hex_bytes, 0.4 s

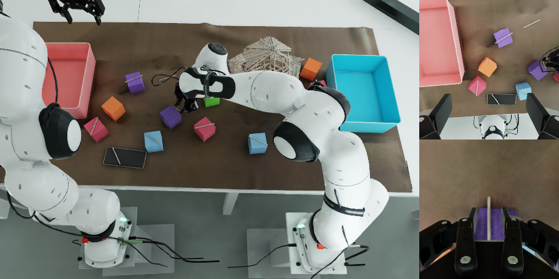R -115 1150 637, -43 89 -15, 57 14 -81, 37. L -384 765 723, 1 100 -4, 100 -2 -8, 88. Camera 1197, 1 92 39, 100 -1 0

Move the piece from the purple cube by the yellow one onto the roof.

82180583F80080080096C800800800800800800000
